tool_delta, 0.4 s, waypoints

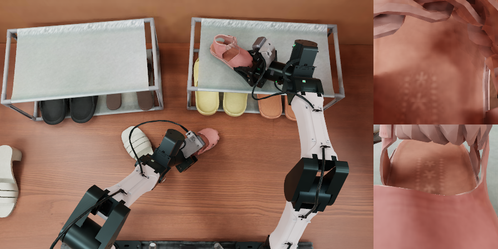R 174 759 423, -76 40 51, 57 4 82, 64. L 16 948 181, 52 78 34, 57 -2 -82, 56. Camera 969, 0 96 28, 100 0 0

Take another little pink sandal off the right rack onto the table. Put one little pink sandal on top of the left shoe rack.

R541501484500502495483 L532498469502505500485
